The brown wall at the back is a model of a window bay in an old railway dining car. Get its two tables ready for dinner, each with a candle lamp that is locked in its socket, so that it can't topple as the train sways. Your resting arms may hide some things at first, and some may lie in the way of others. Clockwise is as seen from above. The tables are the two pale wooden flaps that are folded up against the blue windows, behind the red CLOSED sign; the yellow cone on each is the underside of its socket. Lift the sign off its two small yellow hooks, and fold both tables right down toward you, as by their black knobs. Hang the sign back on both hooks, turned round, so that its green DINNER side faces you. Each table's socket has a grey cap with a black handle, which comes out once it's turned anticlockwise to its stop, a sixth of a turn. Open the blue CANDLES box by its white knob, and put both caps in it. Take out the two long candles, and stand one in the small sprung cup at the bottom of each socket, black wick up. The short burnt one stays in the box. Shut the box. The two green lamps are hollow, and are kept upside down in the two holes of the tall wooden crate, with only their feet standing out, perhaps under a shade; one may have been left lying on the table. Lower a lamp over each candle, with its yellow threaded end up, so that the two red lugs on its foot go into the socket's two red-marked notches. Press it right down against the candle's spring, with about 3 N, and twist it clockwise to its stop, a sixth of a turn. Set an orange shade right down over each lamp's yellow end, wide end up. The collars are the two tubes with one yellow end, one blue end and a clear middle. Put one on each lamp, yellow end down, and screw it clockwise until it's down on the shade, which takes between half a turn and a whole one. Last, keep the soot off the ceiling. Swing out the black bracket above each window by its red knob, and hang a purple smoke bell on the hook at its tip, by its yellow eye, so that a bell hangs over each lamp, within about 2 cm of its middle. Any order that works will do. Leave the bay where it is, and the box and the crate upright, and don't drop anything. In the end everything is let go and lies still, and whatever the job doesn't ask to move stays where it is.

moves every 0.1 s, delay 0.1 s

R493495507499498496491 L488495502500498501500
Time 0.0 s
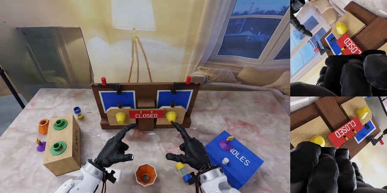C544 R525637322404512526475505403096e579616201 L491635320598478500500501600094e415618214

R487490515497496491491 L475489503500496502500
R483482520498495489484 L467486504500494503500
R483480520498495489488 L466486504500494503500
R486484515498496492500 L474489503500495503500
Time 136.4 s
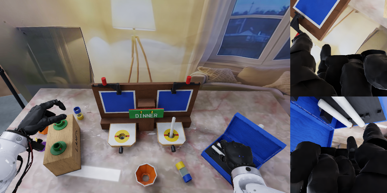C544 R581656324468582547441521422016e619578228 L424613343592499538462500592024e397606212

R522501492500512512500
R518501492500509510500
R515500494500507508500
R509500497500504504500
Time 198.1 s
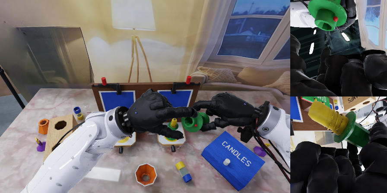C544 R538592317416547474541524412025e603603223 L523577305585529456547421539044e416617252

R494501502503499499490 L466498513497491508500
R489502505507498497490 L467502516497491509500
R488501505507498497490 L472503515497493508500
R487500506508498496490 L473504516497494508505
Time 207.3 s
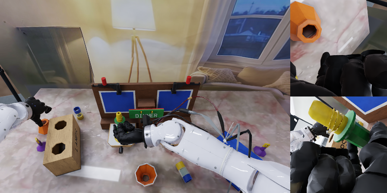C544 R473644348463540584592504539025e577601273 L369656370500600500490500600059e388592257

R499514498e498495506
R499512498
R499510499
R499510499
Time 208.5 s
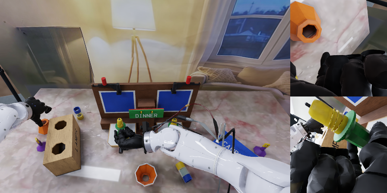C544 R473654348462540583592504539025e573600275 L369656370500600500490500600059e388592257

R500503499
R500503499
R500503499
R500503499
R501502499
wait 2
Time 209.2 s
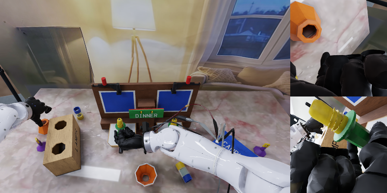C544 R473654348463540584592504539025e573601275 L369656370500600500490500600059e388592257

hold
R500504499500501500490
R500507500500502500490
R500506499
R500502500500508500490
R500502500500514499490
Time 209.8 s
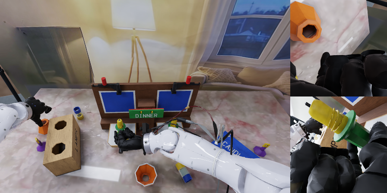C544 R473656348466540585593504536025e573602274 L369656370500600500490500600059e388592257

R500502498499516500490e506503494
R501502499499516500490e503503496
R500502498500516499490
R500501499500516500490
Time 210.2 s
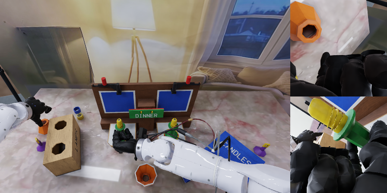C544 R472656348486540591599504513024e573604272 L369656370500600500490500600059e388592257

R500501499499516500490
R499501499499517500490
R499501499499517501490
R499501499499516501490e485506498
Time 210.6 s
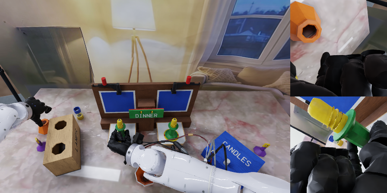C544 R472656348508540591599504489024e570608269 L369656370500600500490500600059e388592257

R499501499499516500490e483505499
R498501499500515499490
R498501500500516500490
R499502500499517501490
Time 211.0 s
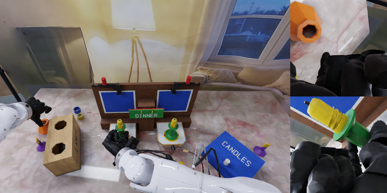C544 R472656348530540587594504466024e563611267 L369656370500600500490500600059e388592257

R499502500499517501490
R499502500499516500490
R499502500499516500490
R499501501499517501490
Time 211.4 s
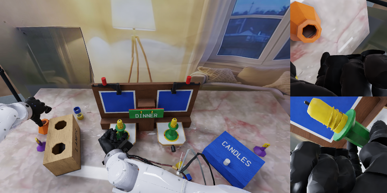C544 R472656348549539578583504445024e551614264 L369656370500600500490500600059e388592257

R499502500499517501490
R499502501499517501490
R499502501499510500490
R500502501499503500490
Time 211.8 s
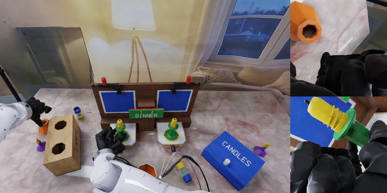C544 R472656349565540565569504428023e538615261 L369656370500600500490500600059e388592257

R500501500500500501526
R501501500500500501526
R501501501499500500519
hold
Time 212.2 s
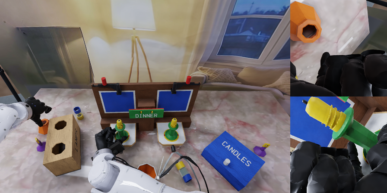C544 R471657348566540564568504427042e537615261 L369656370500600500490500600059e388592257

R500498501
hold
hold
hold
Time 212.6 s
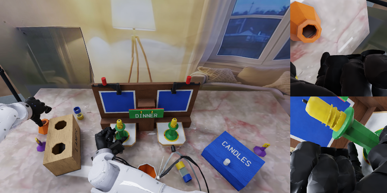C544 R471656348566541564568503427043e537615261 L369656370500600500490500600059e388592257

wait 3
R497493497
R493486493
R487478487
R485473484
R487480488
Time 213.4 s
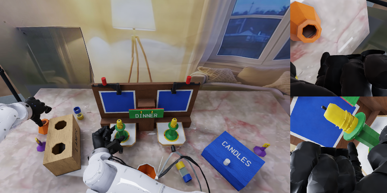C544 R469650346567540563568503427043e537615261 L369656370500600500490500600059e388592257

R489480488496498508500
R490476485491496513500
R492469483489495516495
R495469484488495516495
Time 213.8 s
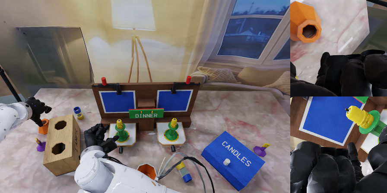C544 R465641340559553562570505429043e539616259 L369656370500600500490500600059e388592257

R499469486488495515500
R503468487489495515500
R507468489489495515495
R510469490488495515495
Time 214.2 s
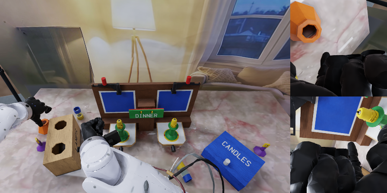C544 R464629334540573555574509434040e545618257 L369656370500600500490500600059e388592257

R512468492488496515500
R513468492488496515500e510501499
R512468491488496515495e510500502
R513466492490497514495
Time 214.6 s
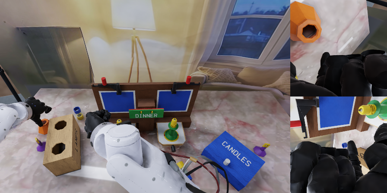C544 R468617329519589542577513437034e548619255 L369656370500600500490500600059e388592257

R512466491490496515495
R510468488488496516500e504499501
R510468488488497516500e506497506
R512466490490497514500
